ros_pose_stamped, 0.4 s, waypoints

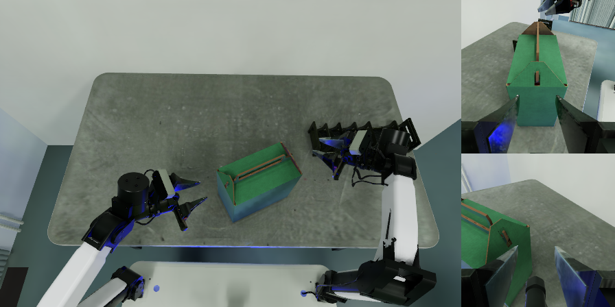R 380 -250 275, 48 78 -41, 85 -53 -2, 43. L 234 89 283, 41 -81 -43, -89 -46 1, 43. Camera 15 13 959, 44 -1 -90, 2 -100 2
right_pose: {position: {x: 0.3800, y: -0.2505, z: 0.2752}, orientation: {x: -0.735, y: -0.404, z: -0.473, w: 0.271}}
right_gripper: {position: 0.0428}
left_pose: {position: {x: 0.2336, y: 0.0886, z: 0.2826}, orientation: {x: 0.724, y: -0.438, z: 0.451, w: 0.283}}
left_gripper: {position: 0.0430}

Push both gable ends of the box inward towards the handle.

right_pose: {position: {x: 0.3711, y: -0.2482, z: 0.2651}, orientation: {x: -0.750, y: -0.384, z: -0.445, w: 0.303}}
right_gripper: {position: 0.0435}
left_pose: {position: {x: 0.2325, y: 0.0885, z: 0.2840}, orientation: {x: 0.719, y: -0.444, z: 0.455, w: 0.282}}
left_gripper: {position: 0.0438}
